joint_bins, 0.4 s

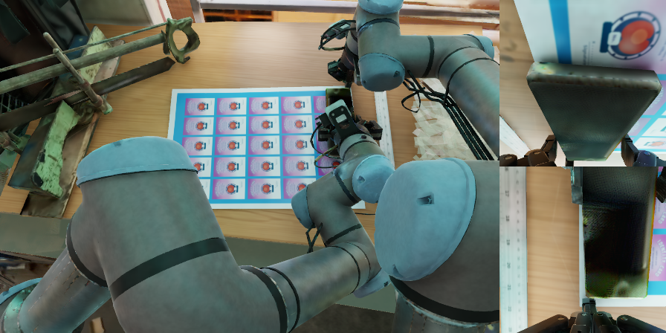R joints 94 -43 71 -123 -90 -1, 774 -142 15, 11 1 -99, -10 100 0, 0. L joints 31 -43 94 -168 -46 -53, 654 -128 26, 77 8 -64, -11 99 0, 70. Camera 196 6 802, 37 10 -92, 12 -99 -6

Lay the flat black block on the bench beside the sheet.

128 128 128 128 128 128 0 132 123 140 118 126 132 87
